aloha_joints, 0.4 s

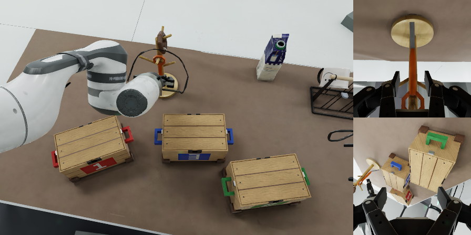R joints 3 -28 -24 -139 35 104 35, 407 -395 262, 13 69 -71, -87 -27 -42, 84. L joints -2 11 -23 -119 79 161 89, 661 170 151, 73 3 -68, -4 100 0, 46. Camera 147 0 880, 44 9 -89, 19 -98 -1
[-0.029, 0.200, -0.398, -2.085, 1.373, 2.802, 1.554, 0.52, 0.045, -0.483, -0.413, -2.425, 0.605, 1.812, 0.619, 0.96]

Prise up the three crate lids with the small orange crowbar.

[-0.032, 0.244, -0.390, -2.051, 1.411, 2.795, 1.536, 0.52, 0.045, -0.483, -0.414, -2.425, 0.605, 1.810, 0.619, 0.96]
